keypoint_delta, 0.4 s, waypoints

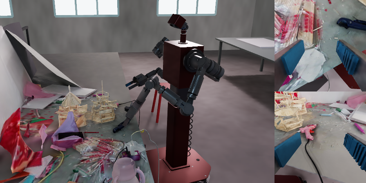R -73 749 2174, -86 40 -31, -33 1 94, 74. L -62 738 1485, -44 87 22, 35 -6 94, 56. Camera 888, 0 34 94, 100 0 0

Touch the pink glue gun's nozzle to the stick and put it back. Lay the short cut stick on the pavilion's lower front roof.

R500500500500500500500500500 L479525501497492506490491519
